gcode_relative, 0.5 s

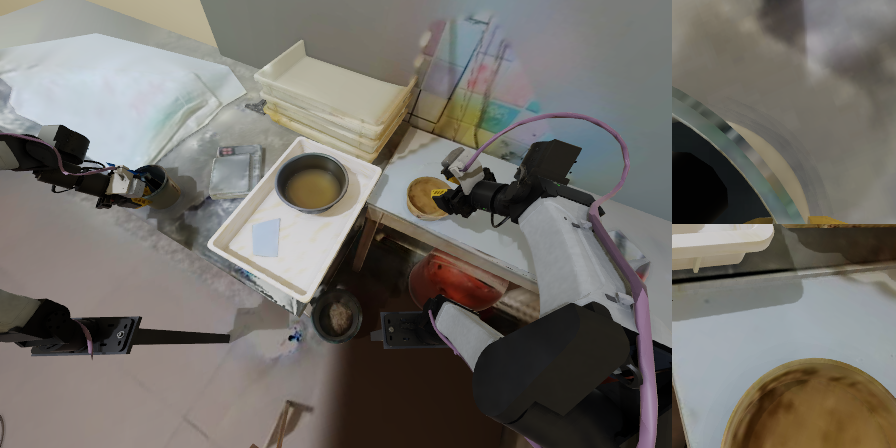R 297 -438 179, 70 38 -61, 65 -69 32, 44. L 342 342 66, 14 -50 -85, -98 3 -18, 9. Camera -24 -175 609, 46 -2 -89, -2 -100 1

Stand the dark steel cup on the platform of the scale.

T1 G91 G1 X0.0 Y0.0 Z0.0 A0.0 B0.0 C0.0 S43.9
T2 G91 G1 X4.9 Y-12.8 Z69.5 A-0.2 B0.5 C5.8 S0.0
